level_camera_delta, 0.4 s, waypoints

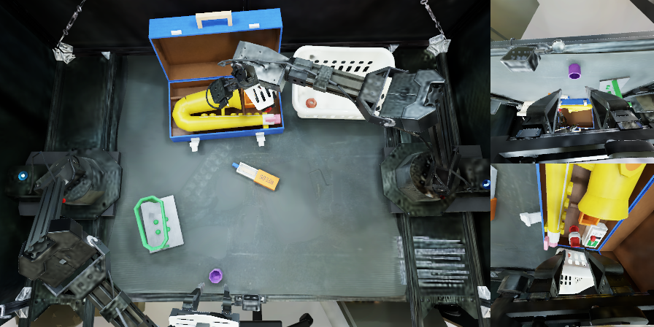R 39 753 361, 23 97 8, -33 0 95, 38. L -94 781 -136, 7 83 55, -100 6 4, 49. Camera 860, -2 98 22, 100 2 0

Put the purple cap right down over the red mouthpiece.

R500499500500500500501 L499517499494492509501
